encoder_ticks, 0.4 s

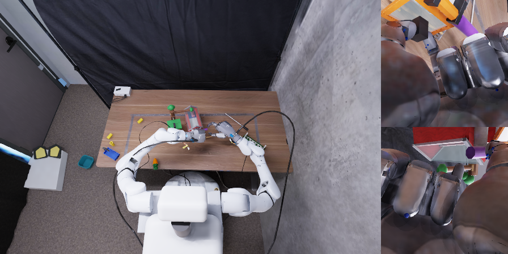R joints -52 -52 -19 -85 -22 48 -11, 510 -139 215, 22 77 -60, -86 -13 -49, 37, tips -59 -139 235, -56 -185 235, -28 -145 135, -6 -146 132, 13 -153 122. L joints 18 35 47 -115 70 -49 -33, 469 -60 181, 60 8 -80, 25 -97 8, 11, tips -65 157 213, -66 177 215, -37 152 123, -16 154 122, 3 162 113. Camera -103 -32 1455, 46 2 -89, 1 -100 -2
1456,1461,1833,1081,1800,2596,1927,37,-59,-139,235,-56,-185,235,-28,-145,135,-6,-146,132,13,-153,122,2252,2442,2578,739,2847,1488,1675,11,-65,157,213,-66,177,215,-37,152,123,-16,154,122,3,162,113

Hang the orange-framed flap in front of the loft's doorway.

1462,1413,1852,963,1863,2481,2036,43,-60,-138,235,-56,-186,235,-28,-145,135,-6,-146,132,13,-153,122,2331,2479,2613,611,3110,1555,1725,0,-65,157,213,-66,177,215,-37,152,123,-16,154,121,3,162,113
